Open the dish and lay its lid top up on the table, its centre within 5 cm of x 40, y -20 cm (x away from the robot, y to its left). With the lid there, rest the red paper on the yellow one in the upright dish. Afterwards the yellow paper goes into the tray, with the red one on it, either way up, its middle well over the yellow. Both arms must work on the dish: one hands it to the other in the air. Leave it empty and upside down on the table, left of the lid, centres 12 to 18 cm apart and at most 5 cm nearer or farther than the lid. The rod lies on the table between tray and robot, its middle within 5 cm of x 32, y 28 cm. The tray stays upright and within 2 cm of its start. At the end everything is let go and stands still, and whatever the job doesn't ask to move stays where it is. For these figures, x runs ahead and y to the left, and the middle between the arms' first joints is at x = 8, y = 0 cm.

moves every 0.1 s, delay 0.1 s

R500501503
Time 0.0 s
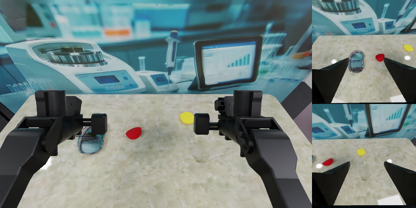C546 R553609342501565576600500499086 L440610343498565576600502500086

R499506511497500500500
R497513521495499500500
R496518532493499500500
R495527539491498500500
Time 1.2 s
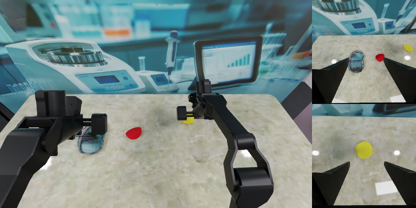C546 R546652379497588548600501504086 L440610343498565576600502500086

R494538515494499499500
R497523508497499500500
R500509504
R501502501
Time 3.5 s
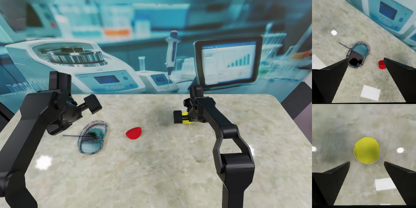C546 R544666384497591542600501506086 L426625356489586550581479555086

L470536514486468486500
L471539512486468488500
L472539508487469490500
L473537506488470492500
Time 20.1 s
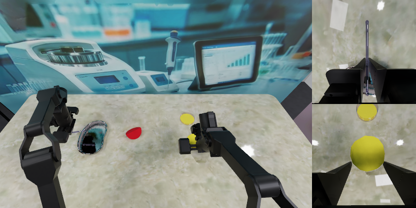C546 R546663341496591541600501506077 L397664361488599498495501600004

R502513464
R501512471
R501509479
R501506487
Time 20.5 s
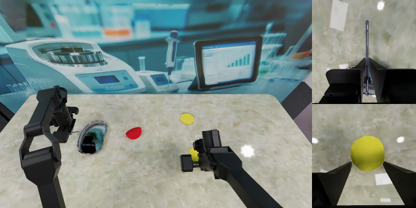C546 R547667328496591541600501506077 L397664361488599498495501600004

R501502496
hold
hold
hold
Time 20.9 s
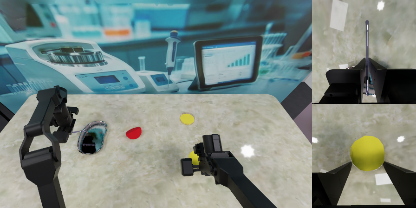C546 R547668326496591542600501506077 L397664361488599498495501600004

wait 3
L501500500
L505499497
L508497494
L513495490500500501500
L516495486499500502500
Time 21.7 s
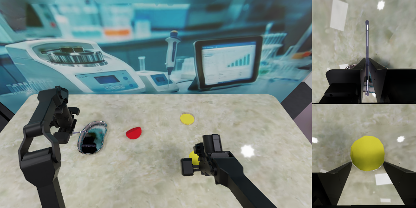C546 R547668326496591542600501506077 L400663360488599498495501600004

L519495482499500503500
L521496478
L521497473499499503500
L522498470500499503500
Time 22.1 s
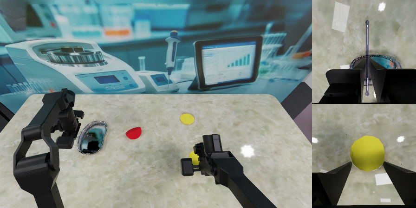C546 R547668326496591542600501506077 L408661352484599497496502600004

L523500466499500504500
L523503464499500503500
L521505462500500504500
L518507460500500504500
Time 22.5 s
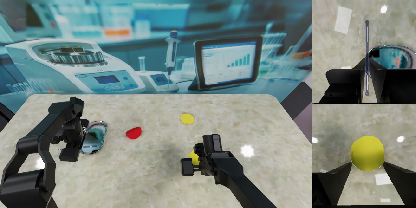C546 R547668326496591542600501506077 L417661338479598496495503600004

L516508460500500504500
L514509461
L512511463501499503500
L510512467
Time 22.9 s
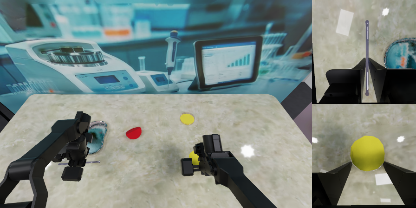C546 R547668326496591542600501506077 L423664322474597497495502600004

L507511472501500503500
L505509477
L504507482
L502504490
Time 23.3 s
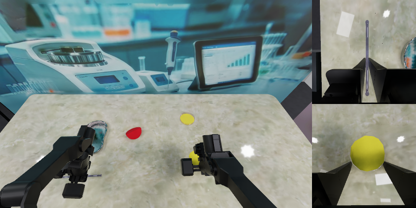C546 R547668326496591542600501506077 L426667311471596498496501600004

L501502496
hold
hold
hold
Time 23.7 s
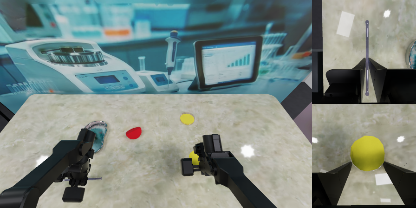C546 R547668326496591542600501506077 L426668310471596498495501600004

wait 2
R499502500 L500502499
R500505500 L500505500
R500506500 L500506500
R500505500 L500505500
R500504500 L500505500
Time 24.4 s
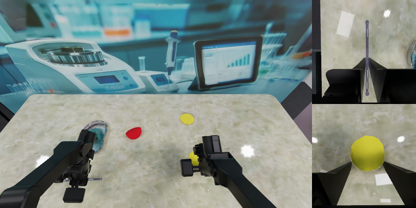C546 R547670326496591542600501507077 L426670310471596498495501600004

R500505500 L500505500
R500503500 L500503501
R500503500 L500503500
R500504500 L500504500
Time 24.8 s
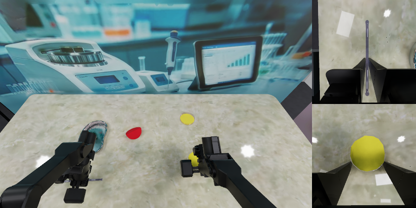C546 R547671326496591542600501507077 L426671310471596498495501600004

R500505500 L500505500
R500505500 L500505500
R500505500 L500504500
R500505500 L501504500
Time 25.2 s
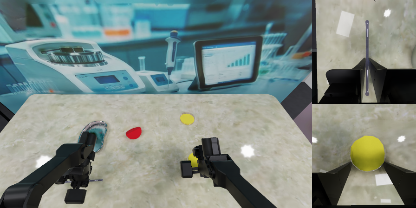C546 R547673326496591542600501507077 L426673309471596498495501600004

R500505500 L500504501
R500503500 L500503501
hold
hold
